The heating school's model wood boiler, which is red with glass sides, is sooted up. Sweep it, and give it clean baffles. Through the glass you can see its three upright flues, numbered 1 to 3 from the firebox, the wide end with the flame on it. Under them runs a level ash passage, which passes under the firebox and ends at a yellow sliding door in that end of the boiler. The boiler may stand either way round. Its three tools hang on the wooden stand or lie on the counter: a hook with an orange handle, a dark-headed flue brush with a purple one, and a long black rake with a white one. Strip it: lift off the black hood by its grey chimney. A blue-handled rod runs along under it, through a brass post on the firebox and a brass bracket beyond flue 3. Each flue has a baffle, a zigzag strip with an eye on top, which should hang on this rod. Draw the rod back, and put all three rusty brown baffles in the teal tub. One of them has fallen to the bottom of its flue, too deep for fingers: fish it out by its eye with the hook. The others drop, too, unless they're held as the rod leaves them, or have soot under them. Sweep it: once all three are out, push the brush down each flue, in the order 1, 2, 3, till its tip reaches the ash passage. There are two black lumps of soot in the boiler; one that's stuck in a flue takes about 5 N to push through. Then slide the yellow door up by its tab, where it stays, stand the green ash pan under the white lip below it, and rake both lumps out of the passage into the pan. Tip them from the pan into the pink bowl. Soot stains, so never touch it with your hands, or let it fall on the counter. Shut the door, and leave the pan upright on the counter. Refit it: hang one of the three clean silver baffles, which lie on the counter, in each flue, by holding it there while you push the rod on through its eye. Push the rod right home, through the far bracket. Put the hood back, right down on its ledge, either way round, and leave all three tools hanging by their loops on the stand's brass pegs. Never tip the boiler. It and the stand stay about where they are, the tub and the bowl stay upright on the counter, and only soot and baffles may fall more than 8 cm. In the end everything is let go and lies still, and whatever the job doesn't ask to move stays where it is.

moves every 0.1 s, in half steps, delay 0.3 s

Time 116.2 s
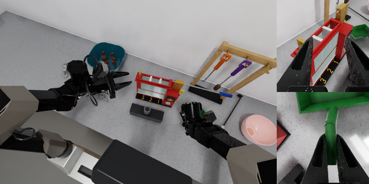C565 R563666290522588543544530415014 L491612318594514531531501405040

R506494517502466499490
R503496516503466501490
R505494520503466501490
R505494520502466499490
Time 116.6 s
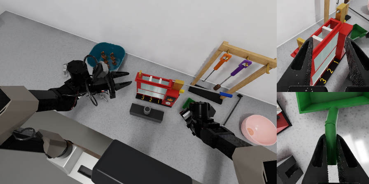C565 R563666293509588547565530431014 L491612318594514531531501405040

R504496514502480499490
R503496512502480499490
R500496513502470499490
R504496514503480501490
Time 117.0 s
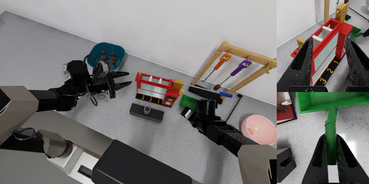C565 R563665296497587549580531449014 L491612318594514531531501405040

R505496506
R501496502
R498496501
R498496501
